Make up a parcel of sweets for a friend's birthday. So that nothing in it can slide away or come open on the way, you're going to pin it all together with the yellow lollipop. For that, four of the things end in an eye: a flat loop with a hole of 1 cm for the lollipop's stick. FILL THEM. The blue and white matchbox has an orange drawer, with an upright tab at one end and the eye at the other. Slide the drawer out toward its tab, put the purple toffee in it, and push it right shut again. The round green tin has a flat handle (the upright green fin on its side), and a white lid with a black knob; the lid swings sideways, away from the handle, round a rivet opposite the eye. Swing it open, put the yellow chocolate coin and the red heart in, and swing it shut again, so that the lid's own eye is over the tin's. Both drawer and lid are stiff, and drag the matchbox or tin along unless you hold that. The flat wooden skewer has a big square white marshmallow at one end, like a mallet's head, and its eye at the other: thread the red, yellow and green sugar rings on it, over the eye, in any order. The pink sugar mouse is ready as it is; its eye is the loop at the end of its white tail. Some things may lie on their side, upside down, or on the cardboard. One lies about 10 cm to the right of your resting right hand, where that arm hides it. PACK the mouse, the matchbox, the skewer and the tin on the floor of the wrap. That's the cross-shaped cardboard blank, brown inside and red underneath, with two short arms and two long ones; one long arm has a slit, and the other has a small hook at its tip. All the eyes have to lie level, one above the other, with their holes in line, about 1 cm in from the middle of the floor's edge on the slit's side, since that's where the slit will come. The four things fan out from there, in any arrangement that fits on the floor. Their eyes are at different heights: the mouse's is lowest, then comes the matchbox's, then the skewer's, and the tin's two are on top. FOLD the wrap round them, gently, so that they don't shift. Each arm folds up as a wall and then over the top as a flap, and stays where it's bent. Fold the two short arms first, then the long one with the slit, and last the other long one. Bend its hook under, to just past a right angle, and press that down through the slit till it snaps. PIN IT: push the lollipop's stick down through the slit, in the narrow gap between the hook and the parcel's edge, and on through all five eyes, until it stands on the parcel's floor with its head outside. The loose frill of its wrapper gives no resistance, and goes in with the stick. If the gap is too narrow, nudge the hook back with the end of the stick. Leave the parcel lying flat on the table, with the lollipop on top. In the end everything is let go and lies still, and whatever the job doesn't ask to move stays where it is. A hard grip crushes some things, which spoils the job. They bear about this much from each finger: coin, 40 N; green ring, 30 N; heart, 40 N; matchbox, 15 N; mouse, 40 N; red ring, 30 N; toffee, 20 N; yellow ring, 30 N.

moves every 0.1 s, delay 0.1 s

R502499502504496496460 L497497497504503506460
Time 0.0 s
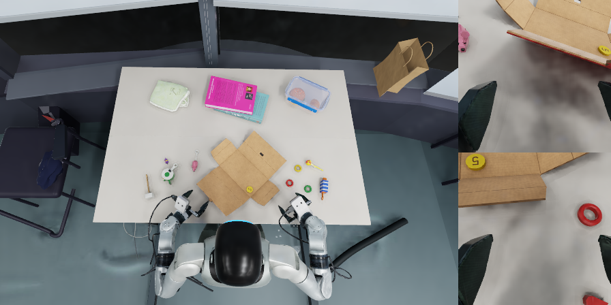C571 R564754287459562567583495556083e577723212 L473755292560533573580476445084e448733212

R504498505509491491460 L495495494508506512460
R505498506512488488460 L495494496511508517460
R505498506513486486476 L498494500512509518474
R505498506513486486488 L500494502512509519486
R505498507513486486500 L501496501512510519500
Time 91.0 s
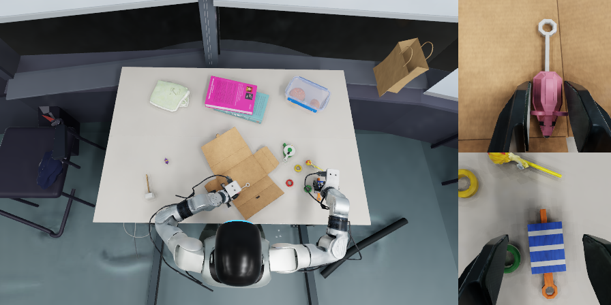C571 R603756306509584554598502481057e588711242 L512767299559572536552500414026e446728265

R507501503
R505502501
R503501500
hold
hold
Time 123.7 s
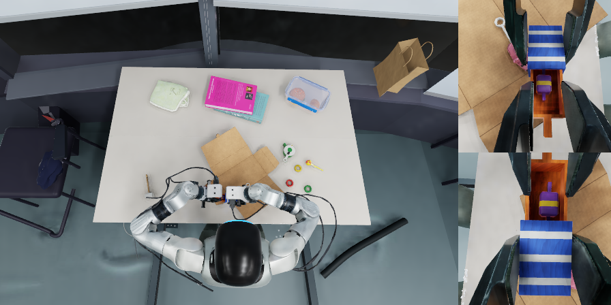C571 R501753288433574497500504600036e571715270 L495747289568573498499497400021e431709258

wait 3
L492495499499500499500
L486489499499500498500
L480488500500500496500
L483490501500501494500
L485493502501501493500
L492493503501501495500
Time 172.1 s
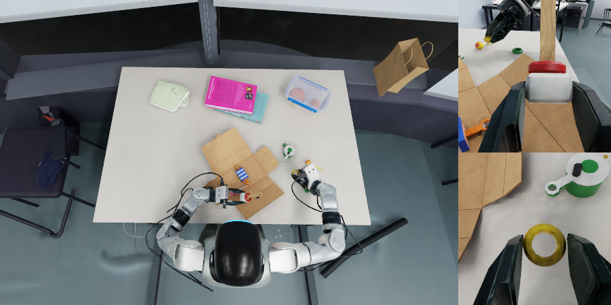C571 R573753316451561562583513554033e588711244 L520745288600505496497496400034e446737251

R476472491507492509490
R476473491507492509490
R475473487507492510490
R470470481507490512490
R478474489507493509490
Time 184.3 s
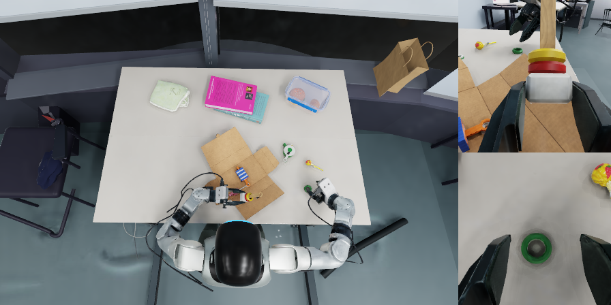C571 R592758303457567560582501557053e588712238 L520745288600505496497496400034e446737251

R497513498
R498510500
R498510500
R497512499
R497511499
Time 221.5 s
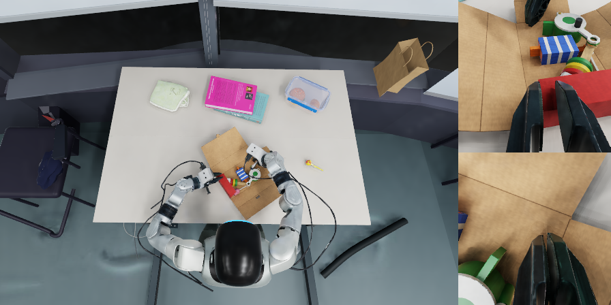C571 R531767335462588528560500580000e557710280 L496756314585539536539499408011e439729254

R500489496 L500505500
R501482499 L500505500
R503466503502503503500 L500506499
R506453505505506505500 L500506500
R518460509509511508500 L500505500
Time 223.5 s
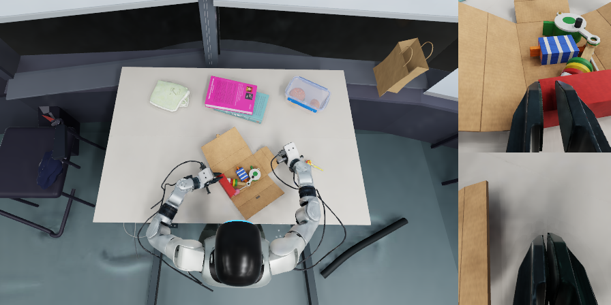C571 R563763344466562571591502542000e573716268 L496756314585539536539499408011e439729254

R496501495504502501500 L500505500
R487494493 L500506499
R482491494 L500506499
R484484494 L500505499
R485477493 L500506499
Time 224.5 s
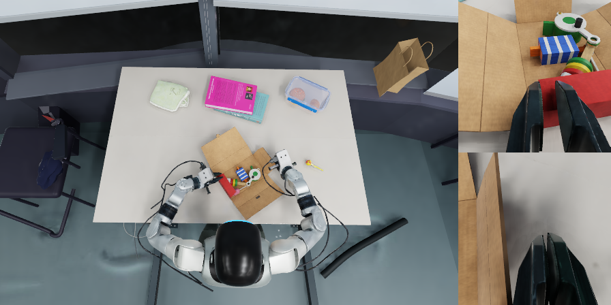C571 R553759336468560573592500540000e578720260 L496756314585539536539499408011e439729254

R479479489 L500505499
R479482488 L500505500
R479483488 L500506499
R482486490 L500506499
R485488491 L500505499
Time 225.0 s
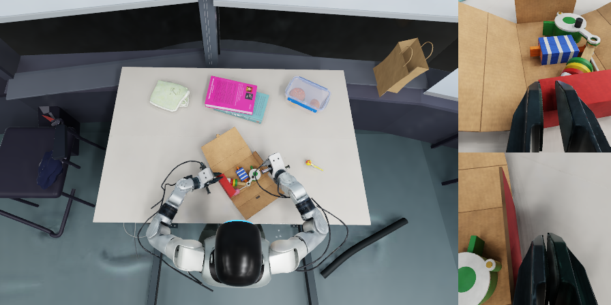C571 R545754331469560574592500539000e579720258 L496756314585539536539499408011e439729254

R486491492 L500506499
R486493492 L500506499
R486496492 L500506499
R486498492 L500505499
R487501493 L500505499
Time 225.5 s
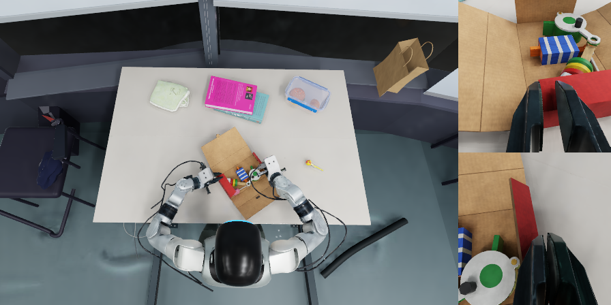C571 R540753328470559575592499539000e579721257 L496756314585539536539499408011e439729254

R487502493 L500505499
R489503494 L500505499
R491504495 L500506499
R493505496 L500505500
R493507495 L500506499
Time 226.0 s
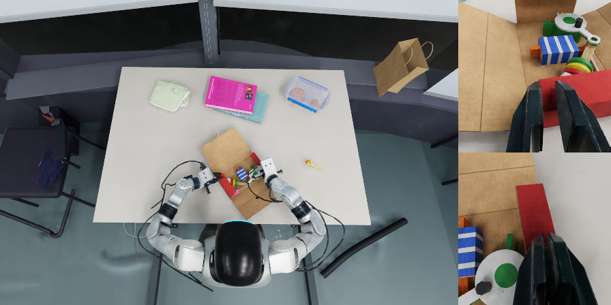C571 R537754327469558575592499539000e578723257 L496756314585539536539499408011e439729254

R494506495 L500506499
R496504496 L500505499
R498502497 L500506499
R498502497 L500505499
R498502497 L500505499
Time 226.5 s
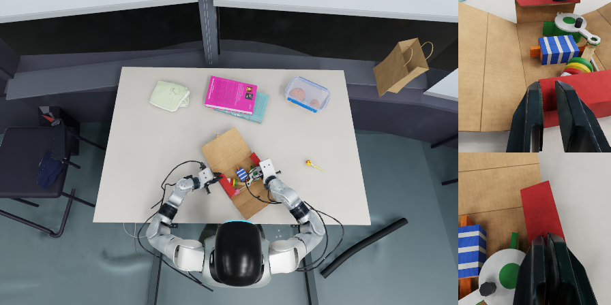C571 R536755326468558575592500539000e577724256 L496756314585539536539499408011e439729254

R498502497 L500506499
R498502497 L500505499
R499501498 L500505499
L500505499
L500506499
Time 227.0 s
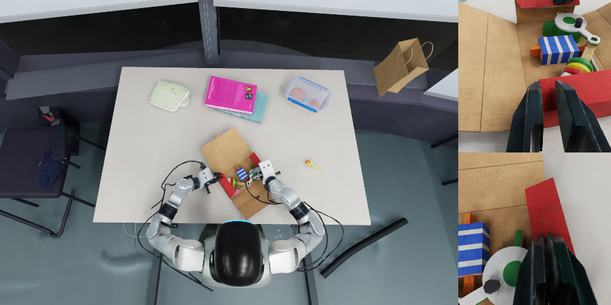C571 R535756325467558574592501540000e577724256 L496756314585539536539499408011e439729254

L500505499
R501494501 L500505499
R501489501 L500505499
R501483501 L500505499
R501476504 L500505500
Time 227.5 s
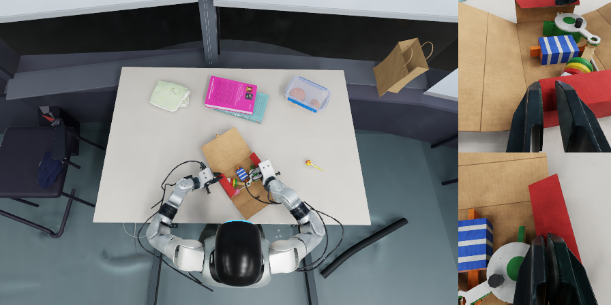C571 R535756324467560573591501541000e578723255 L496756314585539536539499408011e439729254

R500475490503497501500 L500505499
R500477475504494502500 L500506499
R500480474504494502500 L500505499
R496482473505492504500 L500505500
R496486470506491505500 L500505499
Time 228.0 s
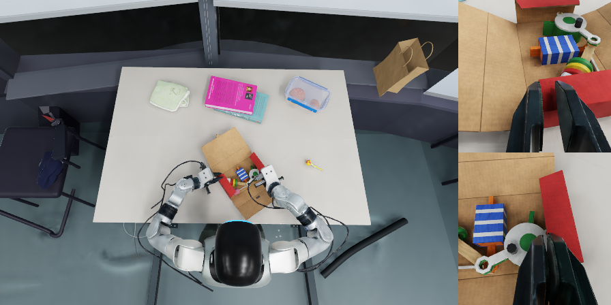C571 R536750316463560571589501546000e583719250 L496756314585539536539499408011e439729254

R498489467506491504500 L500506499
R497486469508491504500 L500505499
R497486468508490504500 L500505499
R497487469508491504500 L500505499
R496486470509490504500 L500505499
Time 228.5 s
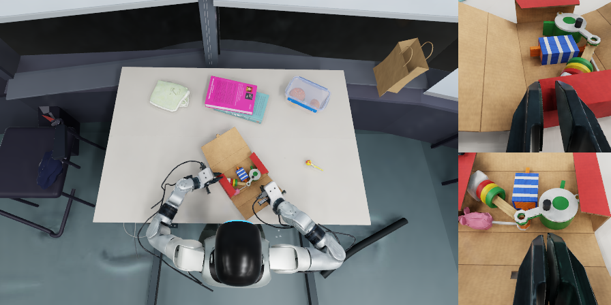C571 R536750298451557566582504557000e588713235 L496756314585539536539499408011e439729254

R496486468509490504500 L500506499
R497488469508490503500 L500505499
R496487469509489503500 L500505499
R496489467508489503500 L500505499
R496491467508489503500 L500505499
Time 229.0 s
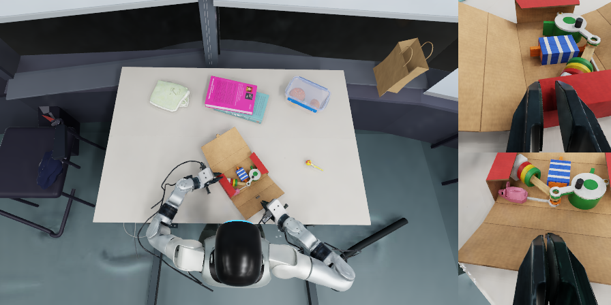C571 R536749282441552562574504567000e588704221 L496756314585539536539499408011e439729254

R495498468508489504500 L500505499
R496506468507488504500 L500506499
R498513468505490503500 L500506499
R498524477502492502500 L500505499
R497534487501495502500 L500505499
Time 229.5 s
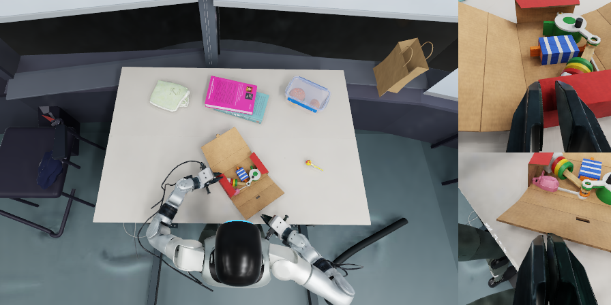C571 R535751270431545557564500577000e585703211 L496756314585539536539499408011e439729254

R497539491499496502500 L500505499
R493527495497498501500 L500505500
R489514501497498501500 L500505499
R486504508 L500506499
R485501510 L500505499
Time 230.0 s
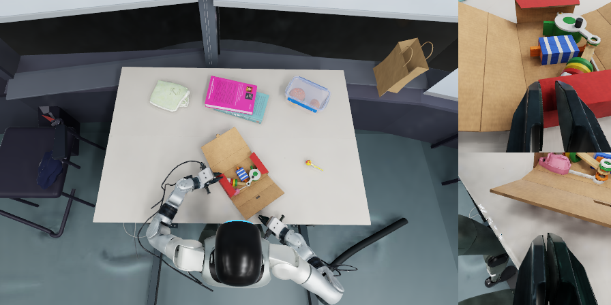C571 R534761271428543555560498580000e582714212 L496756314585539536539499408011e439729254

R485501510 L500506499
R485501511497501502500 L500506499
R483491514498501502500 L500505499
R482480516498500502500 L500505499
R482471515 L500505499
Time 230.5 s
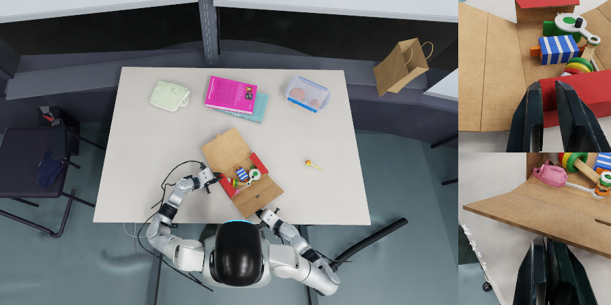C571 R528760278428544554560499580000e582719218 L496756314585539536539499408011e439729254

R484468514e504501516 L500505499
R483468515e503504520 L500505499
R482469518 L500505499
R480475521 L500506499
R479480522 L500506499
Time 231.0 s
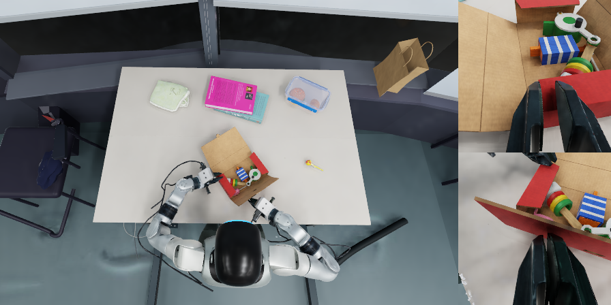C571 R522747288428544554559499581000e584721228 L496756314585539536539499408011e439729254

R478489524497501502500 L500506499
R477497524497500501500 L500505499
R481508522497501501500 L500505499
R486514518497501500500 L500505499
R489517516 L500505499
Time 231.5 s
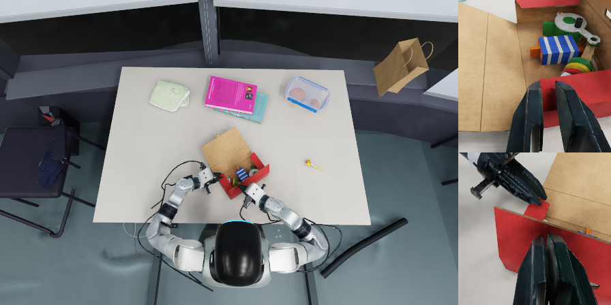C571 R513742299427542553559501581000e579727245 L496756314585539536539499408011e439729254

R490517516 L500505500
R494512511 L500505499
R495513508 L500506499
R496513507 L500505499
R495513508 L500505499
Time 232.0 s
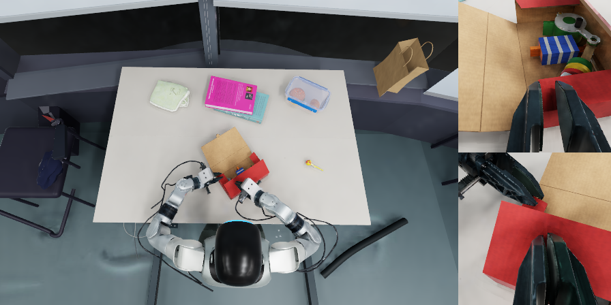C571 R509748304427543553560502580000e575730249 L496756314585539536539499408011e439729254

R497508505 L500506499
R498507504 L500506499
R498506503 L500505499
R498508503 L500506499
R498508503 L500506499
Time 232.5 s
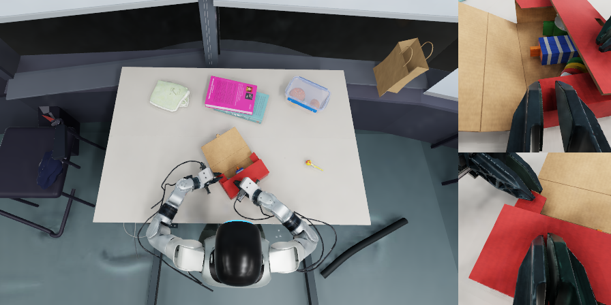C571 R508752306427544553560502580000e573732249 L496756314585539536539499408011e439729254

R498509502 L500505499
R498508501 L500505499
R499505500 L500505499
R499502500 L500505499
L500505500
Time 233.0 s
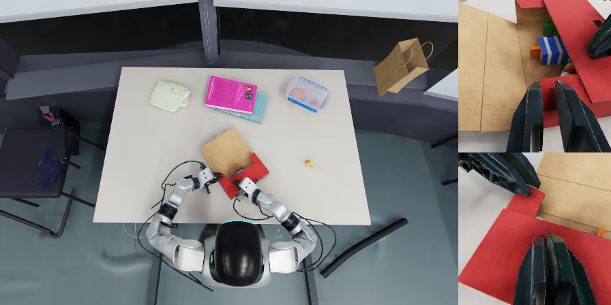C571 R508755306427543554560502580000e572733249 L496756314585539536539499408011e439729254

L500505499
L500506499
L500505499
L500506499
L500505499
R500503499 L500500499498499501495
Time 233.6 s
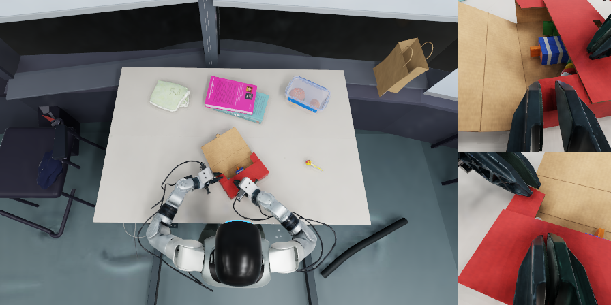C571 R508755306427543554560501580000e572733249 L496756314585539536539499408011e439729254

R500504499 L500496499498499501495
R500504500 L500489500498499501495
R501504500 L499483502
R502504499 L487485502502493497500
R502504499 L473490503505486495500
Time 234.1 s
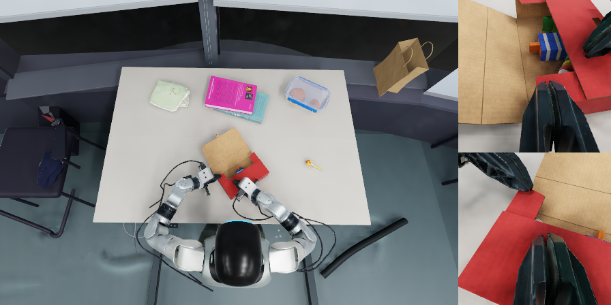C571 R507755307427542554560501580000e572733249 L495755313582544536541498409000e437727253

R502504499 L476493503505488495500
R502504499 L474491508507487495500
R502504499 L469493510507485495500
R502504499 L473495509505487496500
R502504499 L477494521506486496500
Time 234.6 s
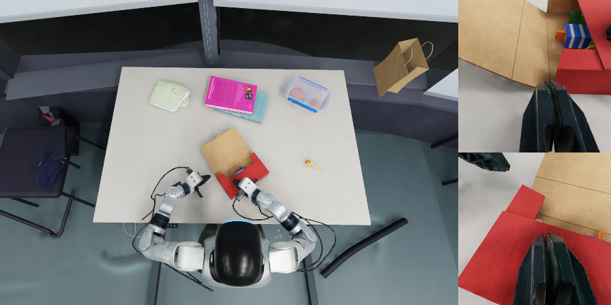C571 R507755307427542554560501580000e572733249 L482755313575538554558499419000e435727245

R502504499 L478496530506483495500
R502504499 L482499525504486496500
R502504499 L487500529504486496500
R502504499 L490501536505484496500
R502504499 L493501530504487497500
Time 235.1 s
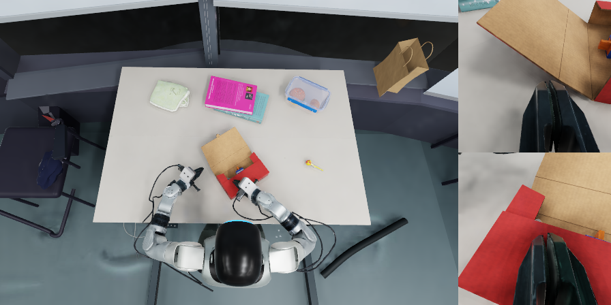C571 R507755307427542554560501580000e572733249 L475756324564531570574498433000e437730245

R502504499 L494511520503490499500
R502504499 L497518515503492499500
R502504499 L499517513503493499500
R502504499 L499513510502495500500
R502504499 L501506506502497500500
